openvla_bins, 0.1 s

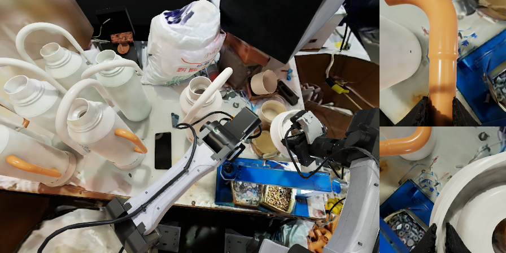R 296 47 542, -36 -8 93, 82 -50 28, 10. L 123 59 605, 21 9 97, 73 65 -22, 21. Camera 781, -6 -44 -90

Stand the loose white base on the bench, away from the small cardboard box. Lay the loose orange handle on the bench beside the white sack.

128 128 128 128 128 128 0 133 126 137 127 126 125 29
